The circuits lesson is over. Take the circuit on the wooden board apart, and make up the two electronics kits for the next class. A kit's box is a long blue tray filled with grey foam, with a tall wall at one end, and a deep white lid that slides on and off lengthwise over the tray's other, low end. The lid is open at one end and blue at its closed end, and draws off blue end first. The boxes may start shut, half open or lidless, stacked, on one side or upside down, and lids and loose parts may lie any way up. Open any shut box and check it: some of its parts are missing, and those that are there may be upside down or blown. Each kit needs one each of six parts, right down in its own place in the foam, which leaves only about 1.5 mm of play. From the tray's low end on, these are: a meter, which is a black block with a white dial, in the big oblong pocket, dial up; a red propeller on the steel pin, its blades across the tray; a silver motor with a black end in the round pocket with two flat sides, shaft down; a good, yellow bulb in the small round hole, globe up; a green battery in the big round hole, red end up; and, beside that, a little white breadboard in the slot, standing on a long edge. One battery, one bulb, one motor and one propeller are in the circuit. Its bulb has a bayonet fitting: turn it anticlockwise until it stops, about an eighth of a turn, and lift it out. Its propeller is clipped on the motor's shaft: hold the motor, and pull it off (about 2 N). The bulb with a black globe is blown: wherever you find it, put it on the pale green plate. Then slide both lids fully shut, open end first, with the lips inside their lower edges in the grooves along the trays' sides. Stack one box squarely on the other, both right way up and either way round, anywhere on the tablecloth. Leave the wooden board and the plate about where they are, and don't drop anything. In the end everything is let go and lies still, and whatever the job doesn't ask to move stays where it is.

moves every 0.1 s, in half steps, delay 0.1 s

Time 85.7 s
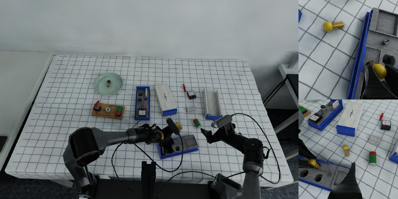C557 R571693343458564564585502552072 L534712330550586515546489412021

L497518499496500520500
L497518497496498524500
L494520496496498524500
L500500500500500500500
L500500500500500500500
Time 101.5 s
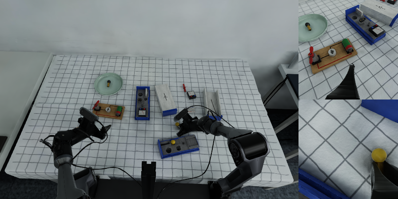C557 R545732359466588532572503569012 L454687343545564563582499443069

hold
hold
R500484500
R500470500
R496446502504500500500 L528498504490504498500
R492428502507500501500 L557498509480506494500
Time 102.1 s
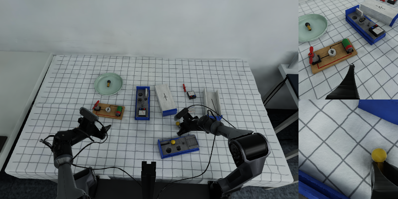C557 R546729360467588533574502568012 L456687342547564561581497441069

R481428507517502503500 L575492514472504493494
R474436510526504503500 L574490523469500495494
R473446513528506503500 L566492524472500496488
R475454514531508505500 L566492524473500495488
R478460510532508507500 L573492526473502495488
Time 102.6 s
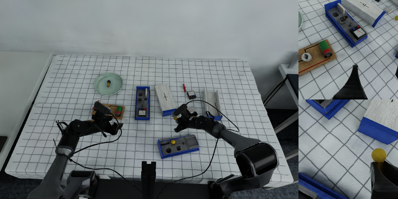C557 R541718362466583544575496566012 L470685344553572545577482439058

R479466507532508507500 L573490524476502496489
R480466505532508507500 L575490525476502496493
R480466500533508509500 L578492526473502495500
R481468498531508510500 L579492523475504494500
R485470491533510514500 L582494520473506495500
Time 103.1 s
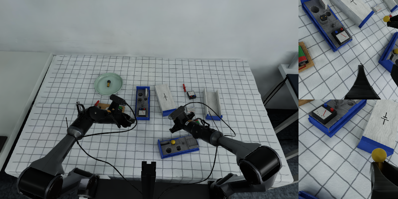C557 R535712364465570562578486561012 L486683348558577528574466442045

R488470488535508513500 L585494516473506495500
R489470485534506511500 L584496514473506495500
R493468481534504511500 L585498513473506495500
R497468475535504513500 L587500513473508495500
R503470472533504514500 L589498512472506493500
